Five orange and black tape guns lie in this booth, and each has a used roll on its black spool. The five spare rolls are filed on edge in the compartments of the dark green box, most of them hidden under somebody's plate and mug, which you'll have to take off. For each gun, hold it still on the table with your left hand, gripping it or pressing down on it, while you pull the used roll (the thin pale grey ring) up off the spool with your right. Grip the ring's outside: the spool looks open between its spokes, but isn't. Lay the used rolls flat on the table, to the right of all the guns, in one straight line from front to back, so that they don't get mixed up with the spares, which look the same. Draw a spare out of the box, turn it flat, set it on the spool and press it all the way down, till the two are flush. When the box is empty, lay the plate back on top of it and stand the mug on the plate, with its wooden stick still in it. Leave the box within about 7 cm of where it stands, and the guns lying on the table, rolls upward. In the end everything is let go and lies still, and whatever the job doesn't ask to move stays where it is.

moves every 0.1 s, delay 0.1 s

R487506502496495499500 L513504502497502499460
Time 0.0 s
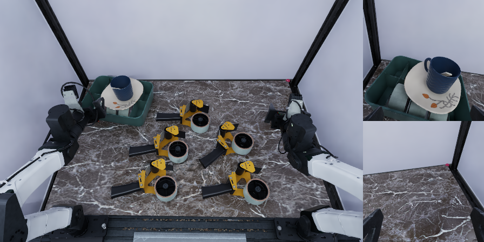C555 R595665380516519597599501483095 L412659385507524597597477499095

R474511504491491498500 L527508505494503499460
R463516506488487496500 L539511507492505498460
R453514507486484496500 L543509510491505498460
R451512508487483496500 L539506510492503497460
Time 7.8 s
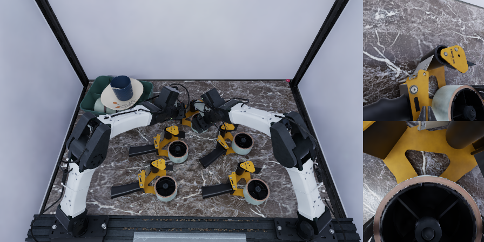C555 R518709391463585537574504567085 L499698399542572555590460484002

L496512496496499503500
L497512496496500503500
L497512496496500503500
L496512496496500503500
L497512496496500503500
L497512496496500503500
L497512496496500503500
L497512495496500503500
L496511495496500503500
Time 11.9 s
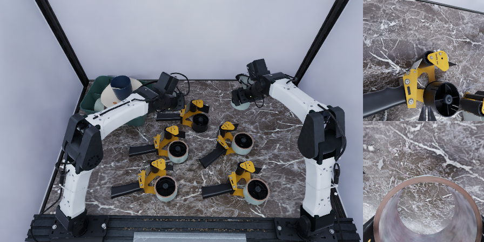C555 R566690410483588545595502531085 L498682398540575552591461486002

R541491524505516500490 L500510500
R541494526505515500490 L499512499
R541500527504514499490 L499512499
R540511525502513499490 L499511499
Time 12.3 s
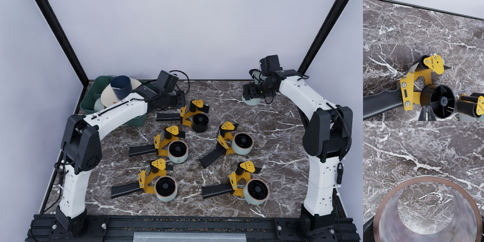C555 R579688416490587549598502518085 L499680399541574553591460485002

R540520523501512499490 L499511499
R536525521501510499490 L499511499
R534526522502509499490 L499511499
R524531520504506500490 L499510499
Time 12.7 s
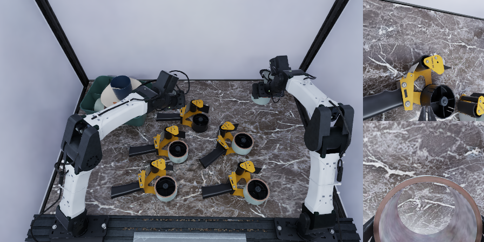C555 R592694420495588548600501509085 L499680399541574553591460485002

R516536518504505500490 L499507499
R507536513504503499490 L499504499
R502538509503502499490 L499502499
R498533507 L499502499
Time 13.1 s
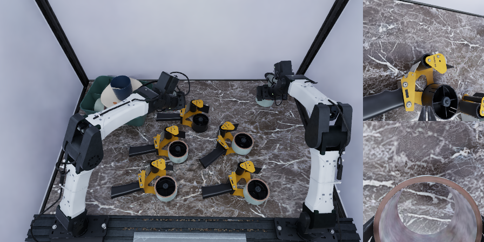C555 R598703423497587549600501504085 L499682399541575552591461485002

R498526507 L499502499
R498516507503501500490 L499502499
R499511506 L499502499
R499509504 L499502499
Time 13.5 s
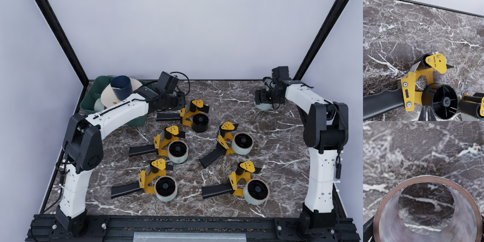C555 R598708424497587550600501504085 L499682399541575552591461485002

R498510503 L499501499
R499510501500501499514
R499510501500501499510
R499509499500501499509
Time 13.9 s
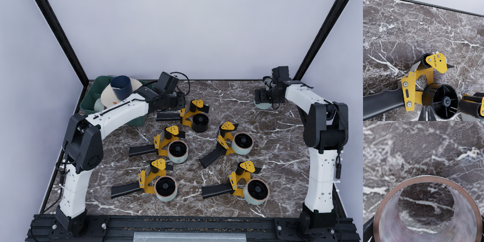C555 R598708425497586551600501504089 L499682399540575552591461486002

R499507498
R499493490
R499478484
R499465478
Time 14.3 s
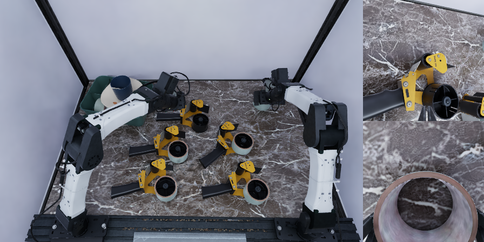C555 R599711423498586550600501504094 L499683399540575552591461486002

R499447477
R497435477504500500500
R496436475504500500500
R488454466501496500500 L511500490501503499500
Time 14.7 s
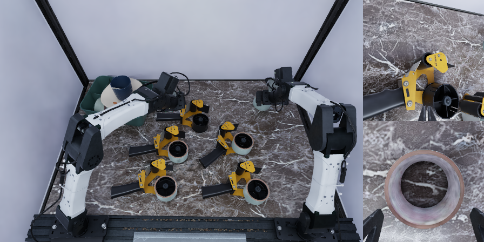C555 R599702418498586551600501504094 L498683398540575552591461486002

R481472460498493500500 L522500480502506498500
R473485456497490500500 L533499472504509497500
R469488457498488500500 L543490469506511494500
R468486459499487501500 L546480471508511492500
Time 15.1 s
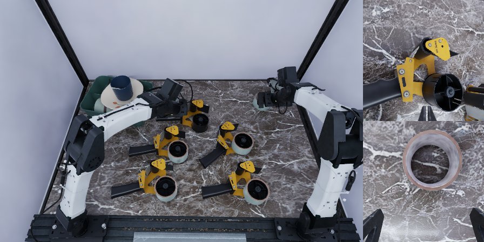C555 R595696407496587550600500507094 L502689392540578547591463483002

R468481462501486501500 L544473474510510491500
R468479466503486502500 L542471475510510490500
R467480466504486502500 L542470474510510490500
R467482465504486502500 L542469474510511489500
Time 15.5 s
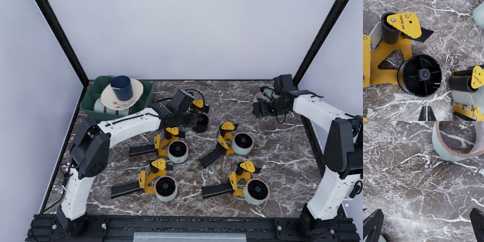C555 R587696395491588546598501518094 L514692381547577544588462472002

R467483465503486502500 L543467474510511489500
R468484465503486502500 L543469473509511489500
R469485466503486502500 L544469472509511489500
R469489465503487502500 L544475471508511490500
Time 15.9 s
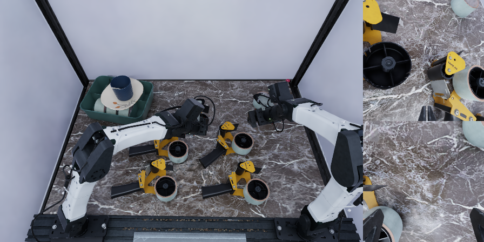C555 R579695384484588545596502529094 L524691372554573542584459463002

R469492465502489502500 L543481472508511491500
R477492475502492502500 L532485481506508492500
R479493478502493502500 L529493485506506493500
R482493481503495502500 L525500488505505495500
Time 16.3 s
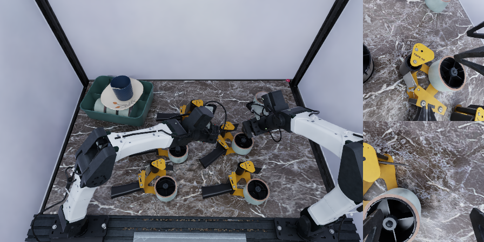C555 R572695375480588542592502539094 L534687363562568540578456454002

R481495479502495502500 L525506487504505496500
R484493484502497502500 L521505488503504497500
R487492488503499502500 L516501493503503496500
R490493489503500502500 L511497499504502496500
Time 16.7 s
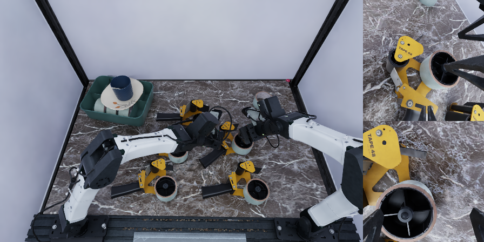C555 R567697369477588541590503544094 L539691359564567538575456451002

R490494488 L509496502504501496500
R491492490502499502500 L508498501503501496500
R492492492 L508499501503501497500
R492492492 L507500500503501497500
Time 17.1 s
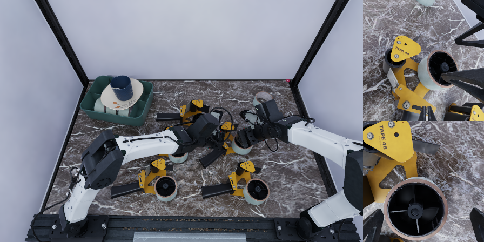C555 R565698366476588541589503545094 L540691359565566538575455450002

R492493490 L507500500503501497500
R492493491 L507499500503501497500
R495492494 L508497500503501497500
R497491497 L508496500503501497500
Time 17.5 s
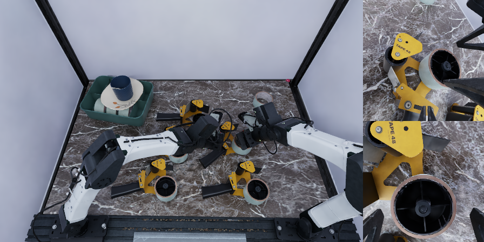C555 R563698364475588541589504546094 L540693359565566538575456450002

R498491498 L508495500503501497500
R498491498 L507495500503501497500
R498491498 L507495500503501497500
R498492498 L506496500502501498500
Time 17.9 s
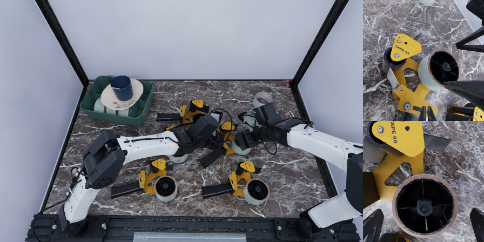C555 R563698364475588542589504545094 L540692359565565539574455450002

R499496498 L505498500
L503499500
R501502498 L501498501
R501502498 L501495501
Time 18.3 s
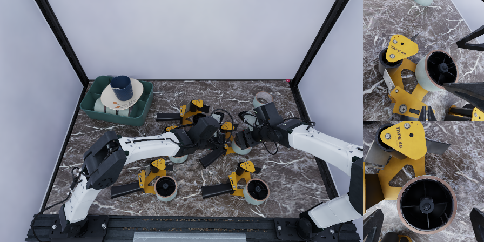C555 R562696364475586543589504545094 L541693359566564539573455449002

R500502499 L501494501
R500502499 L501494501
R500502499 L501495501
R500502499 L501495501
R500502499 L501495501
L501495501
L500496501
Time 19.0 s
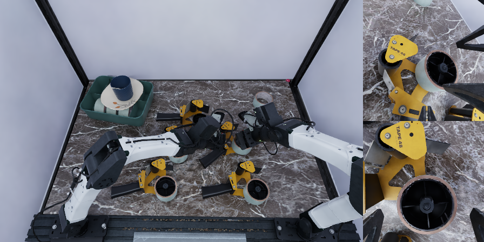C555 R562696364475586543589503545094 L542693359566564539573455449002

L500498500
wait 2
R500514500 L498504501
R500525500 L497507502
R500525501 L497507502
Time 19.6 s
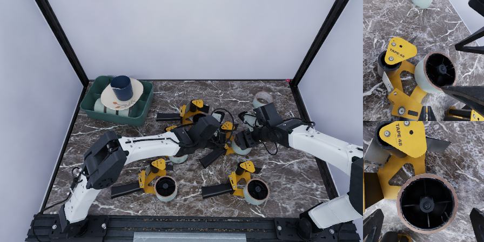C555 R563697363475587542589504545094 L542692359567563539573455449002

R498525504 L497510502
R496518509504499502500 L497513502
R495517510505499502500 L496516502
R496515509504499502500 L496517501
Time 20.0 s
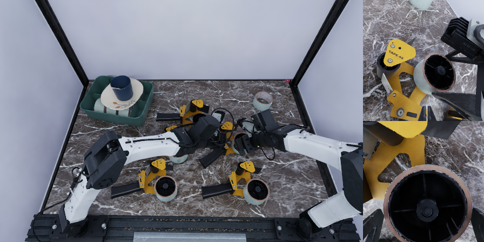C555 R563706361476589540589504545094 L542691359567562540572454448002

R496508509504499502500 L495523501
R496501509504499502500 L495525501
R496498508504499502500 L495526501
R497499507503499501500 L495525500
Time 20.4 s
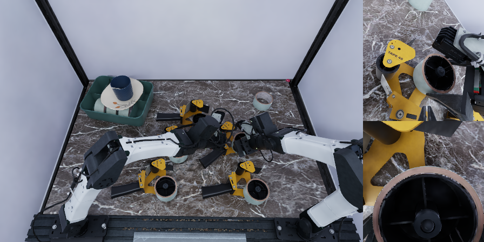C555 R563709362476588541589504545094 L542692359568562540572454448002

R497499506 L495521500
R498499505 L495518501
R498499504 L495517501
R498499503502499501474 L495520500
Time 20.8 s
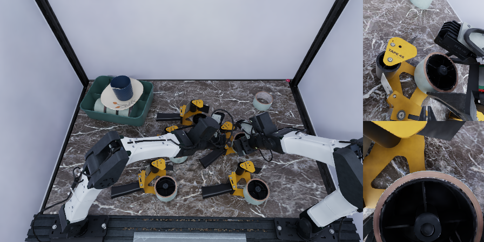C555 R563709363476588542589504545094 L542694359568562540572454448002

R499500502501499500474 L496521498
R500500501500499500483 L496519497498500503500
R500500500500499500484 L496514498498500503500
R500501500500500500484 L496511499498500502500
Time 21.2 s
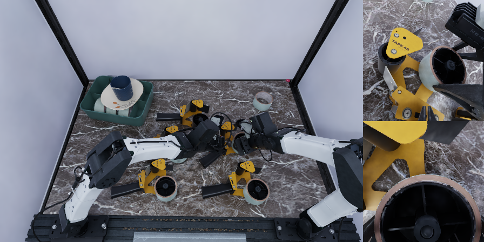C555 R562709363475587543589503545085 L542698359567563539573455449002

L496511499498500502500
L496511498498500502500
L496511498498500502500
L496510498498500502500
L496511499498500503500
L496511499498500503500
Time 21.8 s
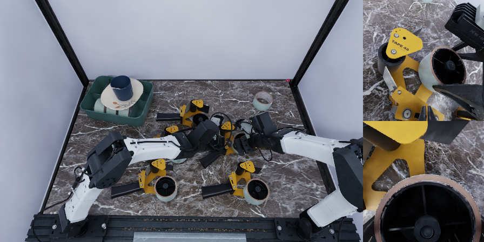C555 R562709363475587543589503545085 L542698359567563539573455448002

L496510498498500503500
L496510498498500503500
L497510498498500503500
L497510498498500503500
L497510498498500503500
R500490500 L497509498498500503500
R500480500 L497509498
R501466501 L497509498
R501451501 L497509498
R501450502 L497509498
R501442502 L496509498
R501441501 L496509498498500503500
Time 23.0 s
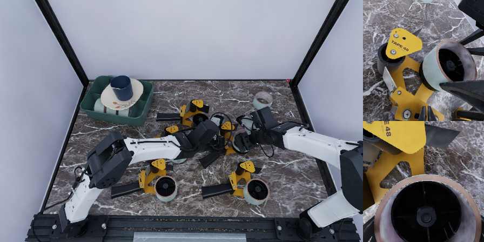C555 R562702364476588541589503545085 L542698359567563539573455448002

R501449500 L496509498498500503500
R502461498 L496509497498500503500
R504476494 L497509497498500503500
R504484493 L496509498498500503500
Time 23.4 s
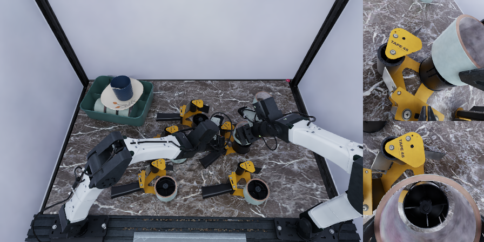C555 R562692366476587543589503545085 L542698359567563539573455448002

R503483496 L496509498498500503500
R511481508502502501490 L496508498
R519481520502504501490 L497509497498500503500
R525488526502505501490 L496494497498500503500
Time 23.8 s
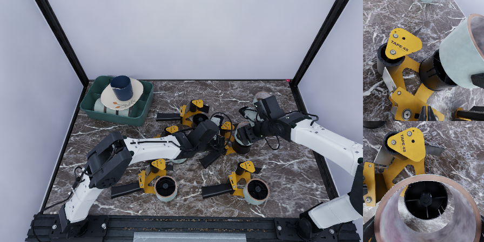C555 R563688365476587542589503545085 L542698359567563539573455448002

R528496527500506500490 L496478498
R521505520498504499490 L497471498
R518510519497506499490 L497457499
R518510520498508499490 L499443500
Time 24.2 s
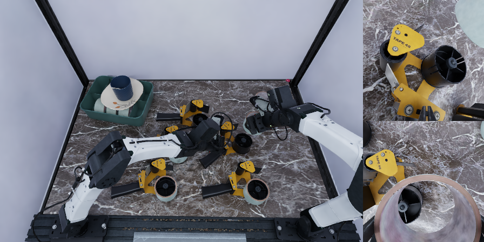C555 R572684373479586547593502538085 L541698358564567537575457450002

R517509520498508499490 L501436501502500496500
R523509525499512499490 L505436503504500493500
R527510529499516499490 L507438504506500490500
R531512533500519499490 L508441505507500488500
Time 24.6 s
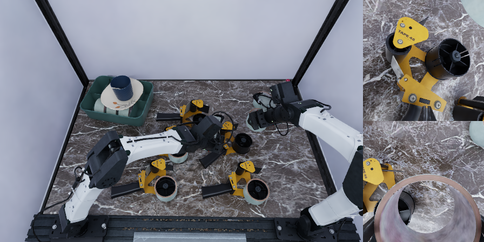C555 R576685378482586547595502532085 L538697357558574534578461452002

R533514535500521499490 L510440506508500487500
R533516536501520499490 L511439507508500486500
R533516537502518499490 L511439507508500486500
R532519537503515500490 L511441507508500487500
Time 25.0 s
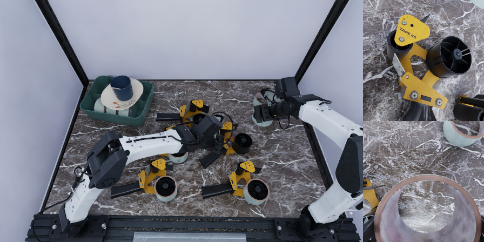C555 R585688387491587548598501517085 L538696357557575534579461452002

R532520537503512500490 L510449507507500488500
R529526534503509500490 L509464506505500491500
R526530532503508500490 L505484503503500495500
R517537525503505500490 L502501501
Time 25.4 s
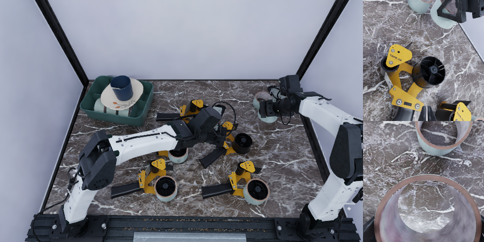C555 R594694395496587549600501507085 L541681359565565538574456449002

R510541519503503500490 L500509499
R505538514503502500490 L498511500
R504537508 L498511499
R503533504 L498510499
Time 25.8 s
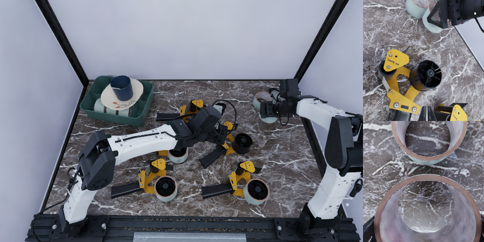C555 R598703400497586550600501504085 L541680359567564539573455449002

R503529502 L499510499
R503522501 L499510499
R503518500 L498510499
R503516500 L498510499
